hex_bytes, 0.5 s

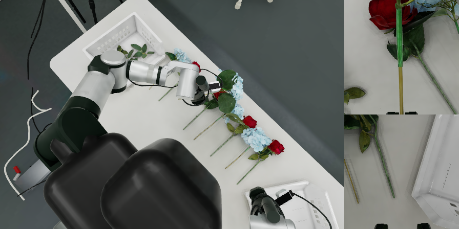R 363 837 -192, 30 94 16, 48 0 -88, 23. L 126 874 256, 30 95 6, 19 0 -98, 3. Camera 1056, 0 98 18, 100 0 0

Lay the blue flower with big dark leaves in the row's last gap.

800800800800800800B9D6C07E07C085E7ED6F5FFF
